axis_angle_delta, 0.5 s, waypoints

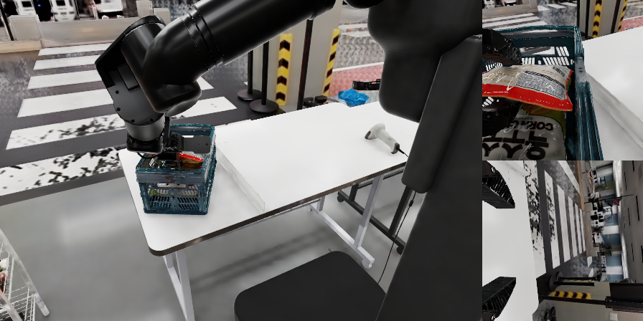R 325 -239 322, 96 -4 -26, -7 -99 -8, 94. L 492 362 124, 67 -38 -64, -56 32 -77, 52. Camera -361 584 660, 74 -39 -55, -47 -88 1

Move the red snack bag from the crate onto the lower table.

left position: 0.0 0.1 -0.1; rotation: 0.29 0.93 -0.21 0.5; gripper: 4.3
